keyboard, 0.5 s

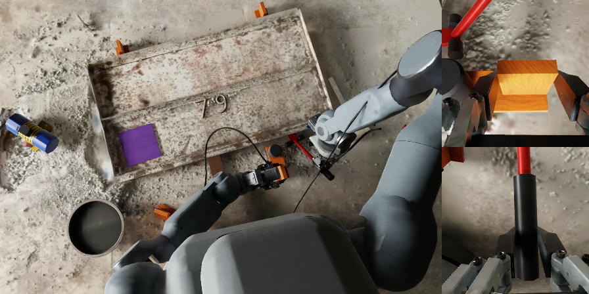R 360 1188 114, 17 93 -32, 88 0 47, 22. L 232 1276 114, 75 62 23, 29 0 -96, 52. Camera 1331, 0 99 16, 100 0 0

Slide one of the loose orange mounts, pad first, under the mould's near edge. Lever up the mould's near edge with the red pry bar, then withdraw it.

R> a1 w3 x22 L> d2 f5 x41
